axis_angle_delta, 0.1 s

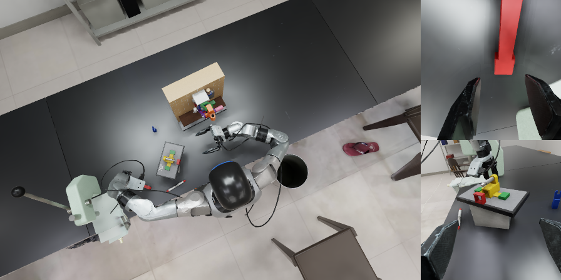R 237 24 130, 5 99 -12, 99 -7 -12, 82. L 248 408 41, 18 18 -97, -72 69 -1, 42. Camera 17 69 1189, 20 -8 -98, -41 -91 -1

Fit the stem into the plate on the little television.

right position: 0.0 0.0 0.0
left position: 0.0 0.3 -0.8; rotation: 0.77 0.64 0.05 0.7
